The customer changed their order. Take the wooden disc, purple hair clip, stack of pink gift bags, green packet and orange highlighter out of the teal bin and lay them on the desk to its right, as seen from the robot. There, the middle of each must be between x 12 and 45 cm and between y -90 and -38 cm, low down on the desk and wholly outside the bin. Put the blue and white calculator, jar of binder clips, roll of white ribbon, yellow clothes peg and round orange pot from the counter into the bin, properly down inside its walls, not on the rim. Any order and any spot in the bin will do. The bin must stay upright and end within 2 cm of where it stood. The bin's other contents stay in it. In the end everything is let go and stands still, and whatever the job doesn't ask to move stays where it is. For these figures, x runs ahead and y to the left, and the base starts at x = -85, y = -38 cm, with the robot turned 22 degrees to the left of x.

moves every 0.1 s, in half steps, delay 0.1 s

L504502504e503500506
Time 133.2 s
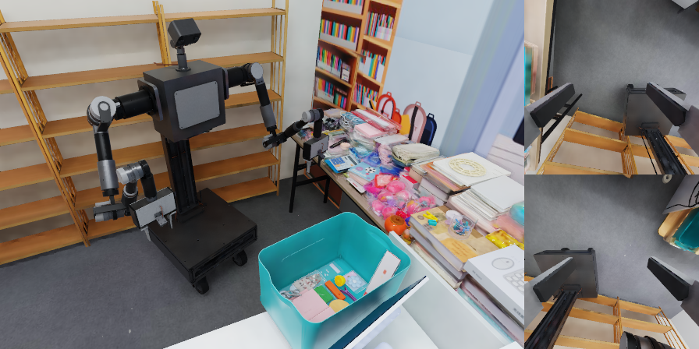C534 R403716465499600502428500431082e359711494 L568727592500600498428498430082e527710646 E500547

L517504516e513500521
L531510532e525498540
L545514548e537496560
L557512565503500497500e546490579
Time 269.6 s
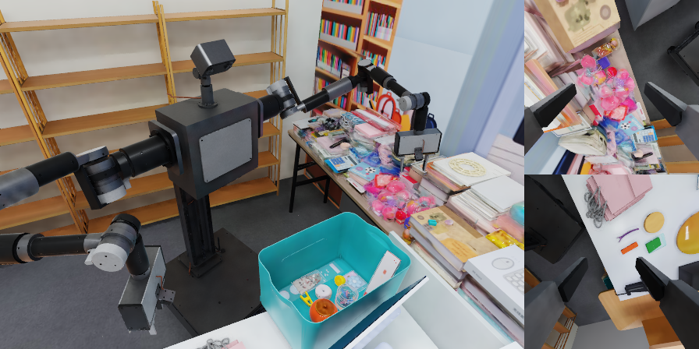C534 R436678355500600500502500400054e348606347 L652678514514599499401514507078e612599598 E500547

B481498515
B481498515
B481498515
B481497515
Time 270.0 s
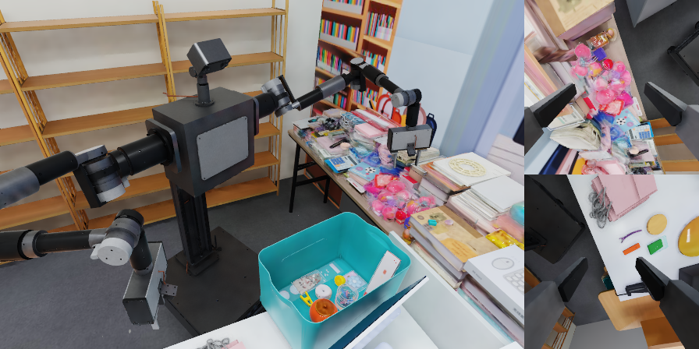C534 R437678358500600500505500400054e349606348 L648678523514599499401514504078e606599606 E500547

B481497514
B481497514
B481498514
B481498515
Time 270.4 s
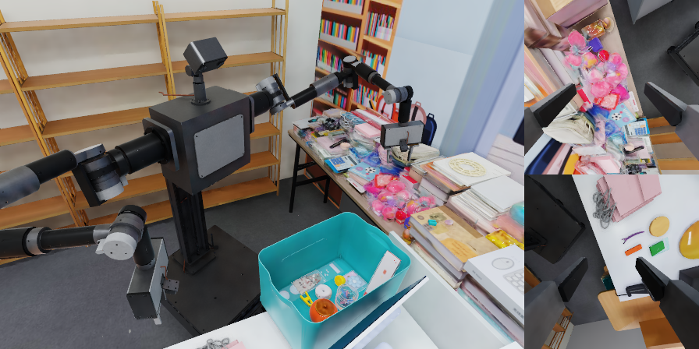C534 R437678361500600500507500400054e350606349 L644678532514599500401514502078e599599614 E500547

B481498515
B481498515
B481497515
B481497514
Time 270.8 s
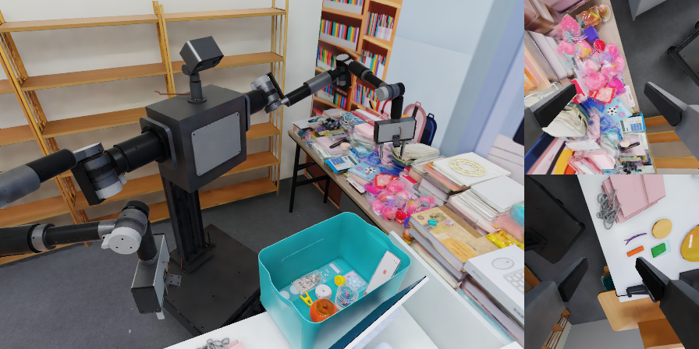C534 R438678364500600500510500401054e351606349 L640678541514599500401514499078e593599621 E500547

B481497514
B481498514
B481498515
B481498515
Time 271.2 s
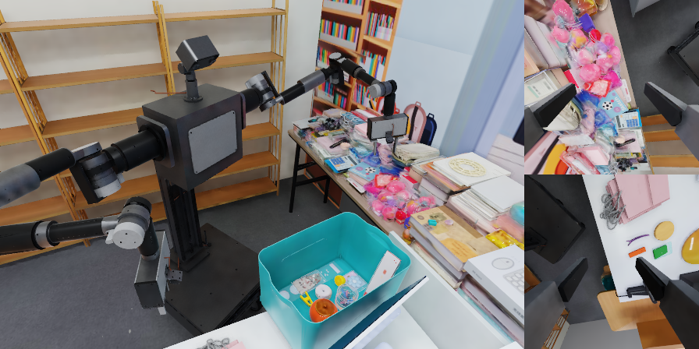C534 R438678367500600500513500401054e351606350 L635678549514599501401514496078e586599628 E500547

B481498515
B481498515
B481498514
B481498514
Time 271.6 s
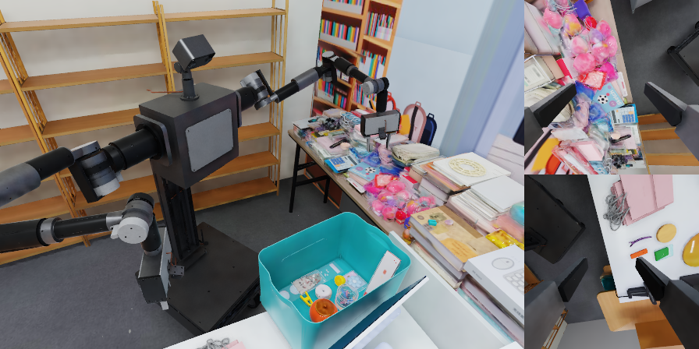C534 R438678371500600500516500401054e352606351 L630678558514599501401514493078e579599636 E500547

B481497514
B481497514
B481497515
B481498515
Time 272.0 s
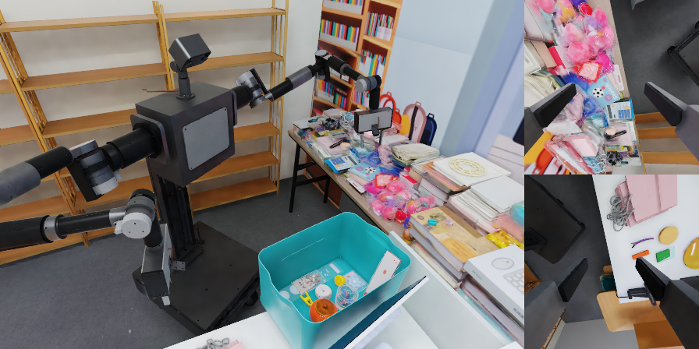C534 R438678374500600500518500402054e353606351 L625678566514599501401514491078e572599643 E500547

B481498515
B481498515
B481498514
B480498514
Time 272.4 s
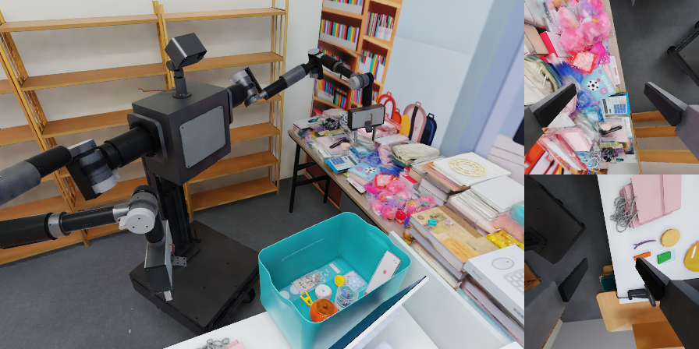C534 R439678377500600500521500402054e354606352 L620678575514599502402514488078e564599649 E500547

B480498514
B480498514
B481498515
B481498515
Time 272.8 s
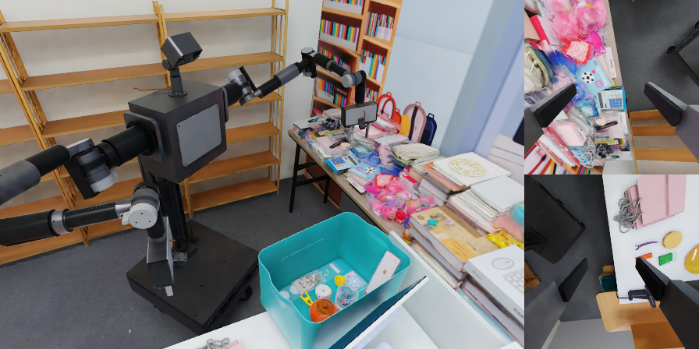C534 R438678380500600500524500403054e354606353 L614678582513599502402514485078e557599656 E500547

B481498515
B481497515
B481497514
B481497514
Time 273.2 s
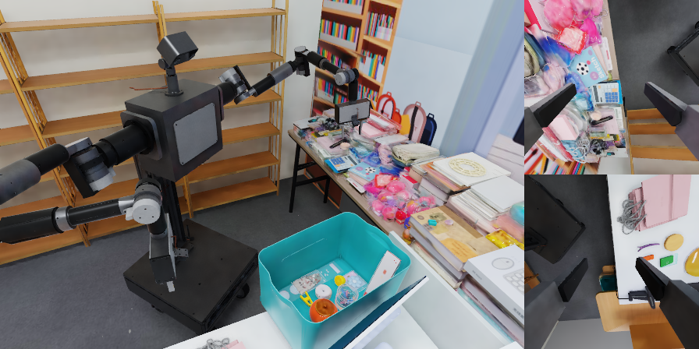C534 R438678383500600500527500404054e355606354 L608678591513599502402514483078e549599662 E500547

B481498514
B481498515
B481498515
B481498515
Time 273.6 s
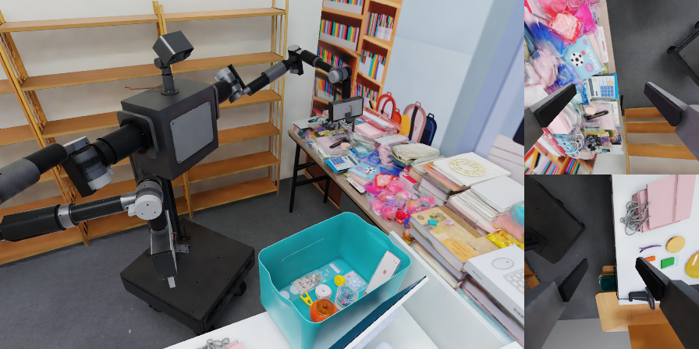C534 R438678386500600500529500404054e355606355 L602678598513599503403514480078e541599668 E500547

B481498514
B481498514
B485498510
B490499507
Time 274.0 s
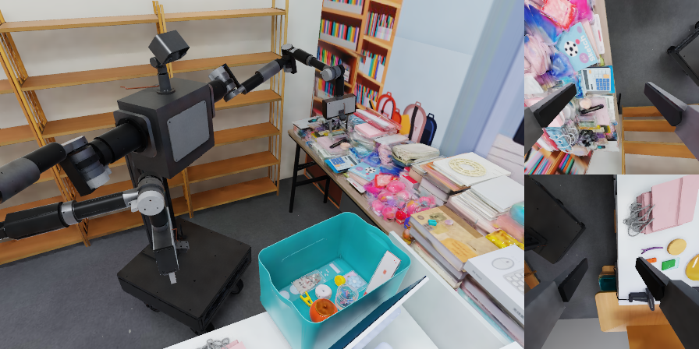C534 R438678389500600500532500405054e356606355 L596678605513599503404514477078e533599673 E500547

B495499504
hold
hold
hold
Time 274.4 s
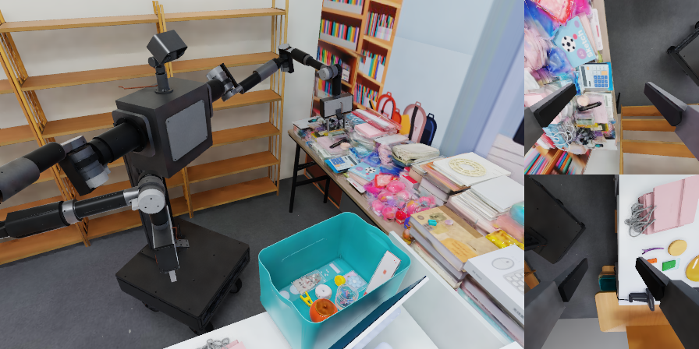C534 R438678390500600500533500405054e356606356 L594678608513599503404514477078e530599676 E500547

hold
L506514508
L510526515501500497500
L517548529502500495500
L525566539502500495500
L529584548502498495500
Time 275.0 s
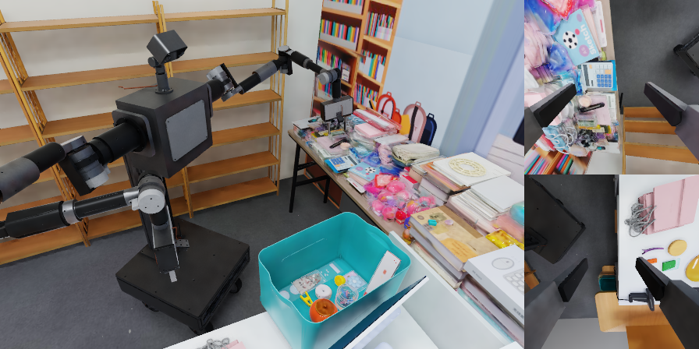C534 R438678390500600500533500405054e356606356 L598685612517599504404517476078e530603678 E500547

L534594557503498492500
L530604554503500492500
L524608551503500492500
L507612535507500478500
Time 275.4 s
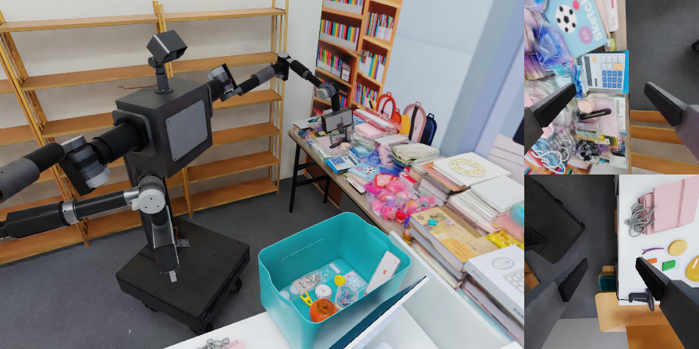C534 R438678390500600500533500405054e356606356 L605705623523597505406524477078e529612683 E500547

L491616522510498463500
L474608507510500466500
L473590500510502470500
L477566498507500483500
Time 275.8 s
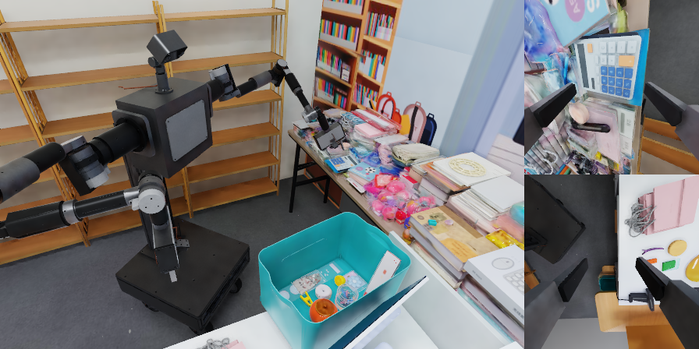C534 R438678390500600500533500405054e356606356 L605727628548587512416549478078e527622686 E500547

L485542501503500489500
L493520499
L496508502
hold
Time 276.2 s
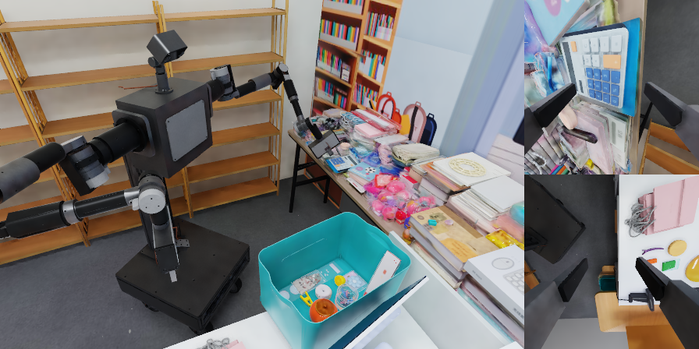C534 R438678390500600500533500406054e356606356 L602735627554583514420556480078e528627685 E500547

hold
L502516499
L504532495
L505544497501502502500
L505552497
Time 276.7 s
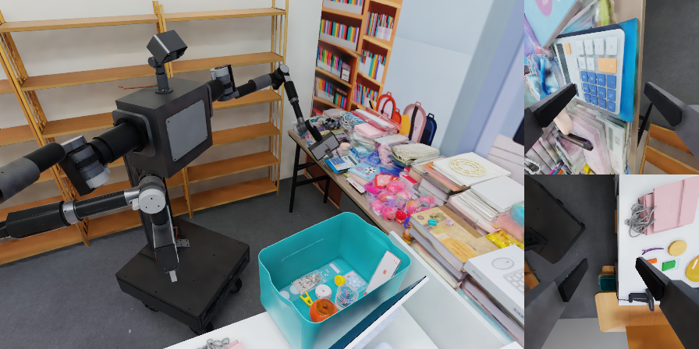C534 R438678390500600500533500406054e356606356 L603739627554583513420556480078e529628684 E500547

L502542499
L498532501
L498526501
L498524501
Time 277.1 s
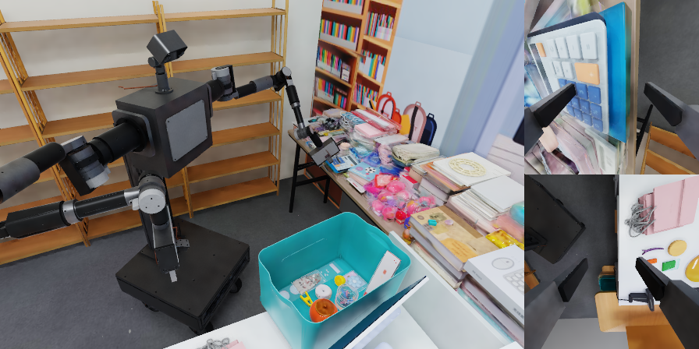C534 R438678390500600500533500406054e357606356 L604747626554583513419556480078e532630680 E500547

L492514497503502492500
L500500500500500500500 B500500500
L500500500500500500500
hold
